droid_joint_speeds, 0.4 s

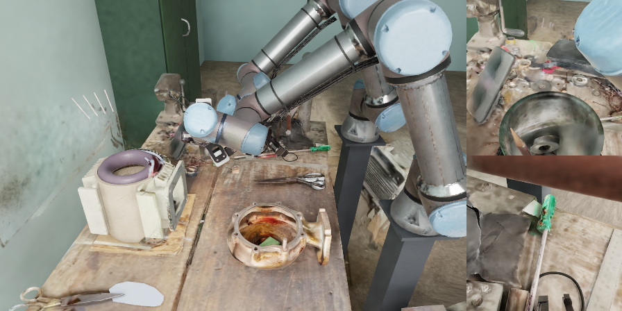R joints 97 -63 108 -90 -96 -6, 337 -104 28, -68 -19 -71, -28 96 0, 14. L joints 77 -63 102 -143 -140 -108, 607 47 168, 0 -77 -64, -100 0 1, 64. Camera 555 996 713, -2 -84 -53, -100 3 0

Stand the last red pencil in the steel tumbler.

[-0.07, 0.04, -0.05, 0.01, -0.01, -0.01, 0.83, 0.00, 0.00, 0.00, 0.00, 0.00, 0.00, 0.72]
